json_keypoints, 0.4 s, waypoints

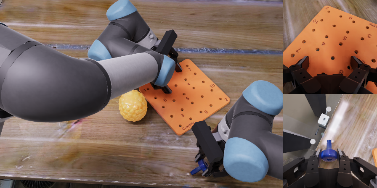R 334 -164 62, -12 27 -96, 91 41 0, 32. L 625 -92 22, -23 -57 -79, -93 37 0, 85. Camera 6 -17 881, 55 2 -84, 4 -100 0
{"right": {"points": [348.1, -196.6, 176.3, 310.6, -175.1, 61.4, 357.8, -153.8, 61.6]}, "left": {"points": [652.2, -23.9, 117.1, 576.0, -73.1, 22.7, 673.7, -111.6, 22.2]}}

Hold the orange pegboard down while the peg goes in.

{"right": {"points": [334.1, -165.2, 224.3, 328.1, -172.9, 104.3, 342.1, -158.0, 104.4]}, "left": {"points": [652.2, -23.9, 117.2, 576.0, -73.2, 22.7, 673.7, -111.6, 22.3]}}
